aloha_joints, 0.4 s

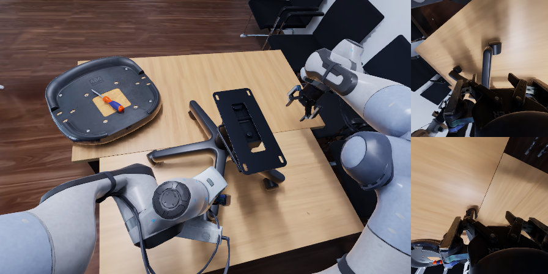R joints -11 44 8 -72 5 106 -135, 703 -417 147, -14 18 -97, -79 -62 -1, 87. L joints -163 16 96 -149 -17 171 -54, 264 -79 176, 34 -29 -89, 6 96 -29, 88. Camera 13 -8 912, 54 -4 -84, 11 -99 12
[-2.844, 0.285, 1.669, -2.604, -0.292, 2.986, -0.941, 1.00, -0.193, 0.762, 0.141, -1.261, 0.089, 1.857, -2.350, 0.99]

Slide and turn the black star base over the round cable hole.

[-2.887, 0.295, 1.701, -2.617, -0.332, 2.970, -0.931, 1.00, -0.200, 0.762, 0.148, -1.260, 0.098, 1.851, -2.376, 1.00]
